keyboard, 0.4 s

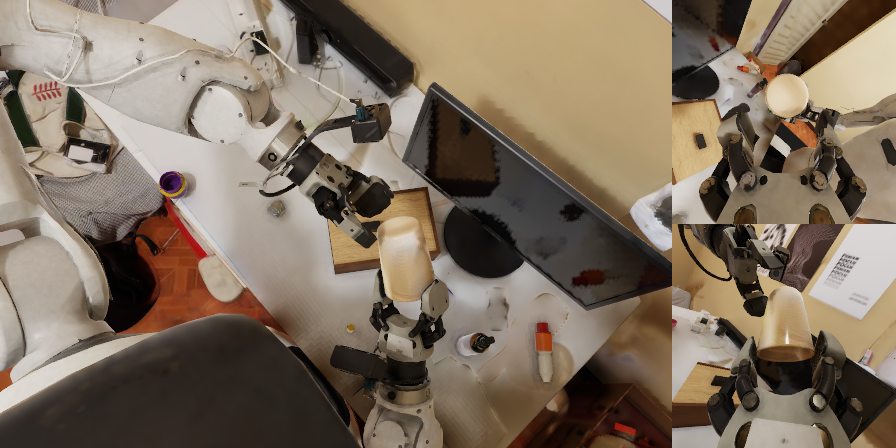R 100 732 128, -2 -45 89, 80 -55 -26, 81. L 55 689 196, 77 30 -56, -24 -68 -69, 83. Camera 1041, 0 96 27, 100 0 0

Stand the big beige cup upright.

R> d3 r5 s4 q3 l6 x41 L> a5 r2 w4
